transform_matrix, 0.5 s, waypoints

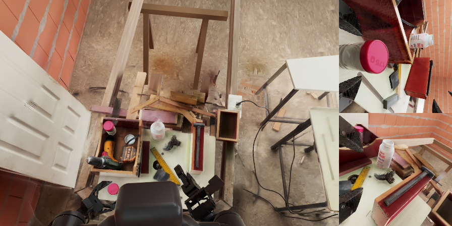R 271 -125 179, 75 25 -61, -39 -58 -71, 75. L 209 188 33, 61 -70 -38, -76 -66 0, 82. Camera 60 -44 1348, 39 -2 -92, -2 -100 2
right matrix: 0.535 -0.391 0.748 0.271 -0.774 -0.582 0.250 -0.125 0.338 -0.713 -0.614 0.179; gripper: 0.075
left matrix: 0.246 -0.755 0.607 0.209 -0.286 -0.655 -0.699 0.188 0.926 -0.002 -0.378 0.033; gripper: 0.082

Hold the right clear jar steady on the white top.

right matrix: 0.537 -0.389 0.749 0.271 -0.774 -0.581 0.253 -0.124 0.336 -0.715 -0.613 0.179
left matrix: 0.244 -0.761 0.601 0.208 -0.287 -0.648 -0.705 0.187 0.926 -0.001 -0.377 0.033; gripper: 0.043
